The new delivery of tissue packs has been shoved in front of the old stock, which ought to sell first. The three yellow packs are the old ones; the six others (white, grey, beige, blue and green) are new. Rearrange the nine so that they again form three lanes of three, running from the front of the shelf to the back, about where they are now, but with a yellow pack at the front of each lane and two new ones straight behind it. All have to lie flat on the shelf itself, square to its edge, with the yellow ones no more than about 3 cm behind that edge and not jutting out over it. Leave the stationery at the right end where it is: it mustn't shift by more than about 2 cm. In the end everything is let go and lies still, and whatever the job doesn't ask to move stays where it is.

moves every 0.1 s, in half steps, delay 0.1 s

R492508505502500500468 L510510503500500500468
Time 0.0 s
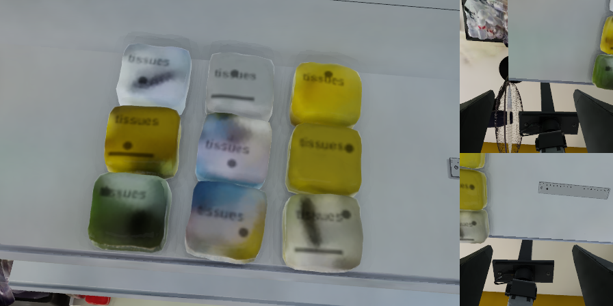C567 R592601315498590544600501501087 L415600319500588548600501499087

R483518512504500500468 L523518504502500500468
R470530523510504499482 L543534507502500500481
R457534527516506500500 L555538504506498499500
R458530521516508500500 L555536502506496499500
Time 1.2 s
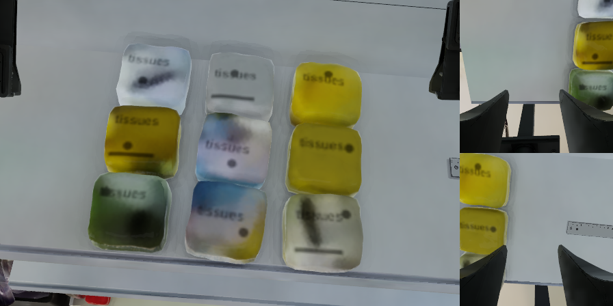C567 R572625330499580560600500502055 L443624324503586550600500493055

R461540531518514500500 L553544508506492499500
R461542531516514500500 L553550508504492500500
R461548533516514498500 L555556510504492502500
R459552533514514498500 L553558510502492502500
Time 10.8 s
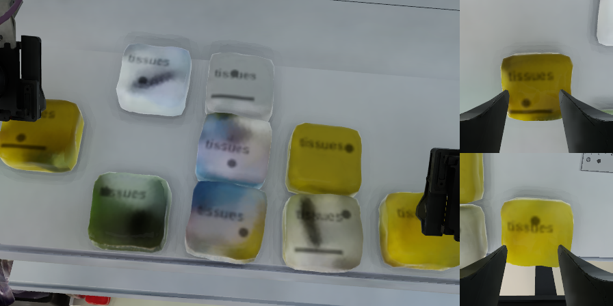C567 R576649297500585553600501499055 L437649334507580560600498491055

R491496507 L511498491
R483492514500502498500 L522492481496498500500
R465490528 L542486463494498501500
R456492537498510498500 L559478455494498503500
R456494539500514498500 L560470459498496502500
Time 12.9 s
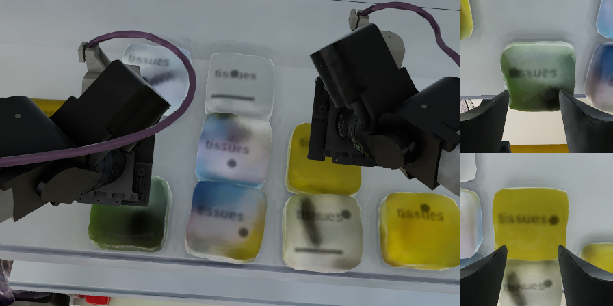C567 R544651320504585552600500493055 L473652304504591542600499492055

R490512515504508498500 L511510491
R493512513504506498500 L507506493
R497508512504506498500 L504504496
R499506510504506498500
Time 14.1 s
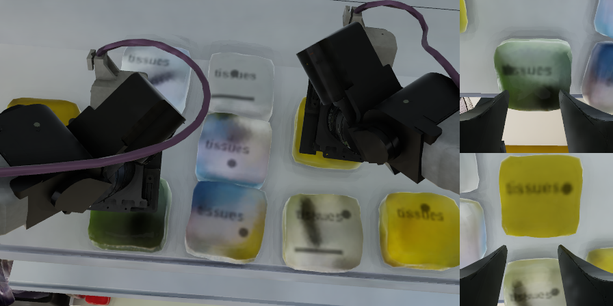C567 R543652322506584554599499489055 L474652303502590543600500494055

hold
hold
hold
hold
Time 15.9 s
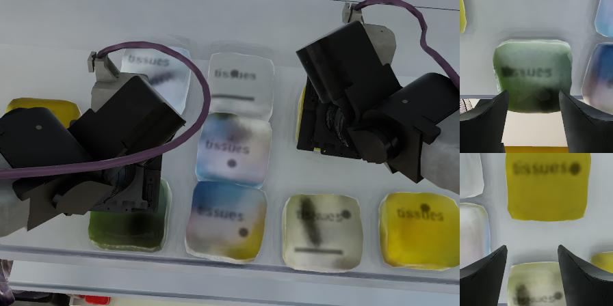C567 R541652325504582557599502490055 L474654303503590543600500494055

R536512550519498490500 L489562493496498500500
R540512554519498488500 L483554494
R542512554519498486500 L479548492
R539526540515500486500 L478542498492500503500
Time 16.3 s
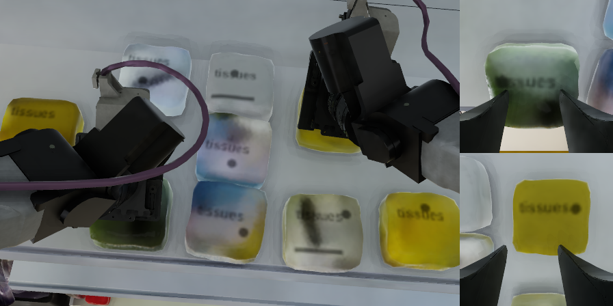C567 R543652336502572570600504492055 L474662303505589545600498494055

R535540526509500487500 L476540505491500507500
R530558503501500488500 L481540524487500508500
R529566489499500490500 L484540540487502510500
R528558479497502492500 L489538560487506508500
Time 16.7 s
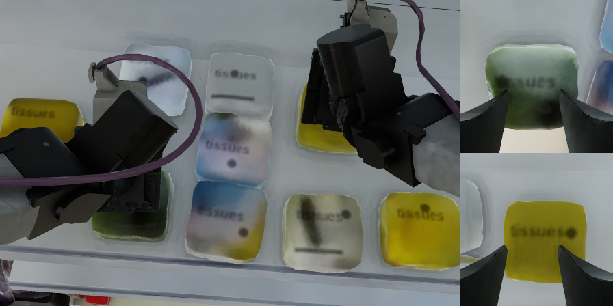C567 R545658340503568574600502493055 L474662308506588548600496495055

R527548475495502492500 L491540567487508508500
R529546473493502493500 L492540555485510508500
R535542468489502491500 L496540553485510508500
R542540465485502492500 L496542555483508506500
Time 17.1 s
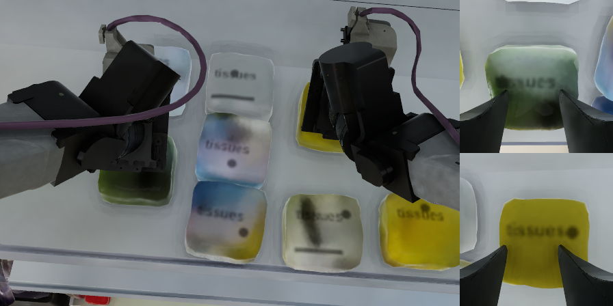C567 R546661340503564576600504493055 L475662321504587549600498494055

R544540465485502492500 L496544551483506506500
R568540456481498492500 L495544547483506506500
R588542446477494493500 L495544543483506506500
R579542449477494493500 L493542527482504504500
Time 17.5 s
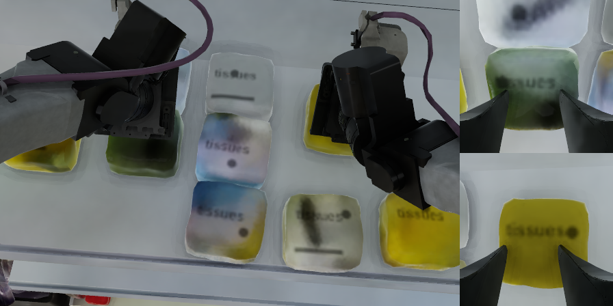C567 R552660338503564576600504493055 L477662333505588548600499492055

R577544447477490493500 L489542513484504504500
R578544445475488493500 L488542503485504506500
R588544442475488493500 L489538507487502506500
R590544442475490493500 L494524505488502503500
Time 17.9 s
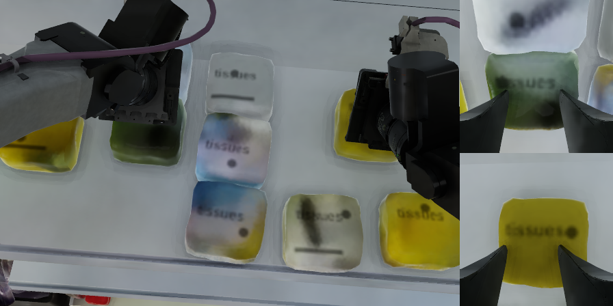C567 R564660335502566575600503494055 L478662336505588547600499492055

R590544440475490495500 L498510504490502501500
R574544443475492495500 L502488504494502499500
R553542450477492496500 L507468507498502496500
R527528471483492496500 L507440507
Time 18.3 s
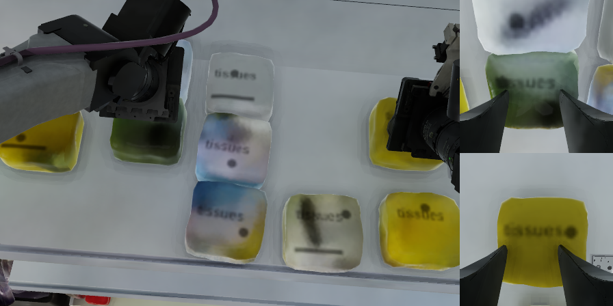C567 R575660332501569572600502496055 L478661336504589544600500491055

R517514488487496495500 L509416511
R513510490490498497500 L512420519505500491500
R512488501494500497500 L515436523509500489500
R511474507498500498500 L510456517507500491500
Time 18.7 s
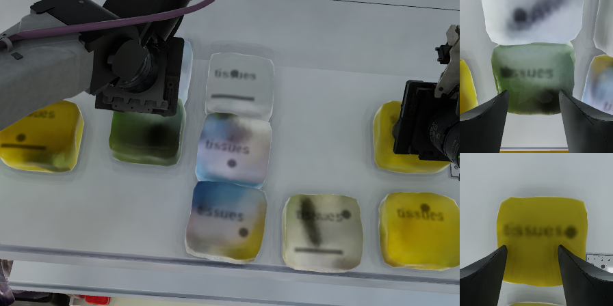C567 R576661331501571571600501498055 L478655335503591542600501491055

R510468513502500498500 L508462513507500491500
R508458515 L510462515507500491500
R508452513 L510462515507500491500
R508446515508500499500 L510462515507500491500
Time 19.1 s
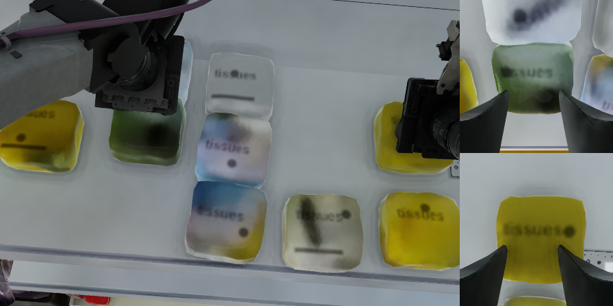C567 R577659331501573568600500498055 L478654336503591542600500491055

R508446515508500499500 L508468513507500491500
R508446513510500501500 L503476508503500494500
R508446513510502501500 L500484504
R507448511510500501500 L500490502
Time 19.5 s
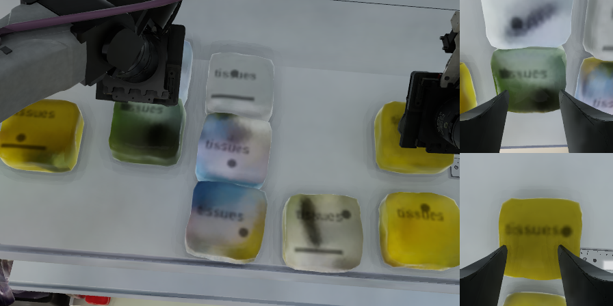C567 R577656331501574568600500498055 L479651337506590544600497491055

R506446513508500501500
R506452513508500501500
R506458513510500501500
R505464511510500501500
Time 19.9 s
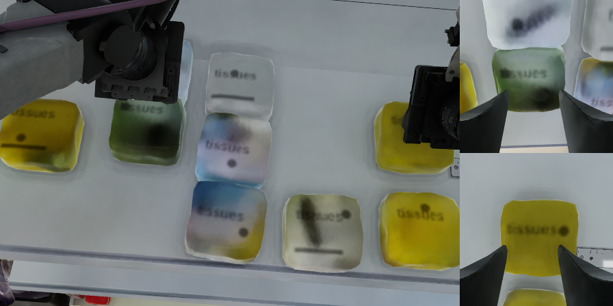C567 R577653332501573568600500498055 L479650337506590544600497491055

R505466509508500501500
R505468509508500501500
R505466509508500501500
R503472508508500501500
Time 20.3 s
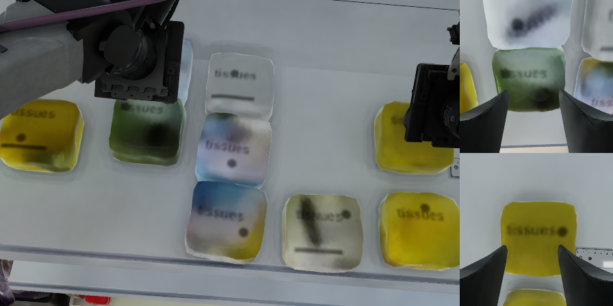C567 R578651332502572569600500498055 L479650337506590544600497491055

R501482506
R500494502
hold
hold
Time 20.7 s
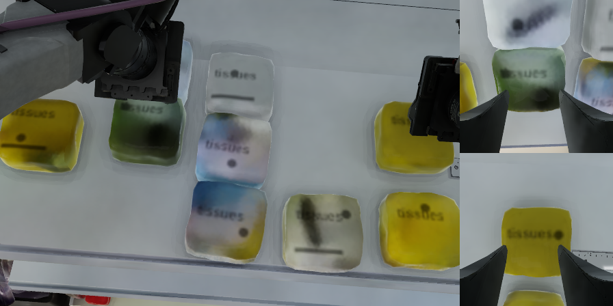C567 R578649333502570571600500498055 L479650337506590544600497491055

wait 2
R486498498498500500500 L494498499
R471494495496502500500 L488496497502500502500
R447486494494502501500 L473494495
R427482494494506501500 L463496490502500502500
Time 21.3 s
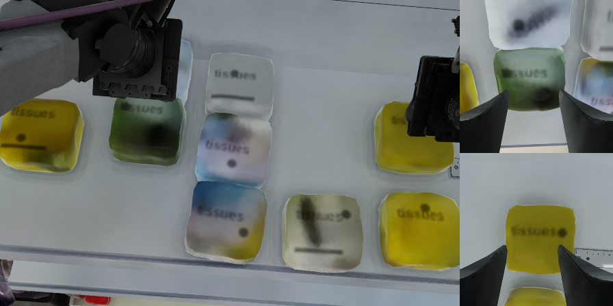C567 R574648332500572569600500500055 L478648338508589546600496491055

R429484498496510500500 L456506487
R429494498494514501500 L450516482498500504500
R431500494492516499500 L445520480499502506500
R427500494492516499500 L441520476499502506500
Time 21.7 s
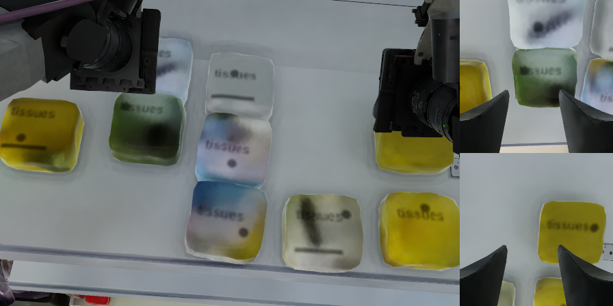C567 R560644330499575566600500502055 L470645338507587549600496493055

R425502496494516501500 L441520478501502506500
R423504497496516500500 L441522476
R425508494496516500500 L441526476498502504500
R423512495494516499500 L441532476
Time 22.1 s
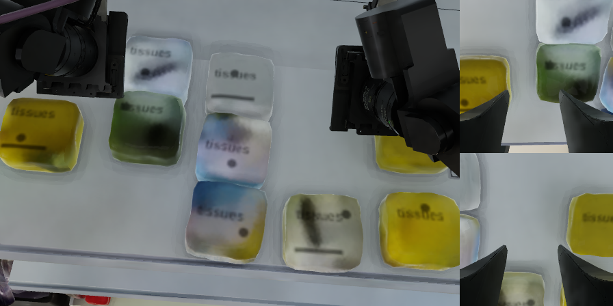C567 R546643329500578563600500501055 L461644336505585552600497494055

R423516495494516499500 L441534476498504504500
R421520497496516500500 L443538474496504504500
R423524495496516500500 L445540474496504504500
R421526495496514498500 L447542476496504504500
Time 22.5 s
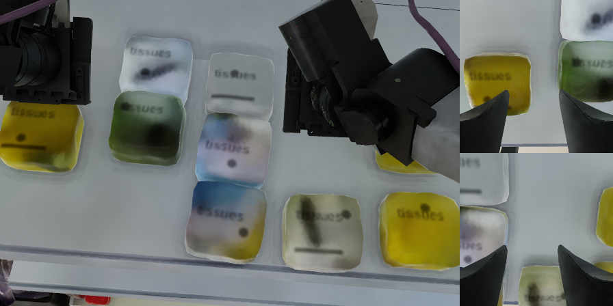C567 R532644327501581559600500498055 L451645335505583555600498495055

R423528495496514498500 L449544476496504504500
R429532496498514498500 L457544475496504504500
R441532497498512498500 L467542478494504503500
R453530497498512498500 L475540479494504503500
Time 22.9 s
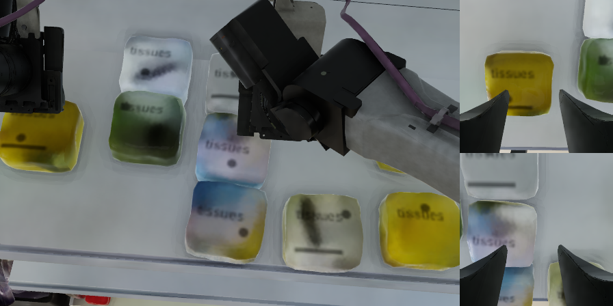C567 R520647326502583556600500496055 L443647333503582557600499495055

R463526496500510496500 L482538482494504503500
R470524497500510496500 L486536479492504503500
R476522499500508496500 L490534481492504501500
R480524498500508496500 L490534483494502501500
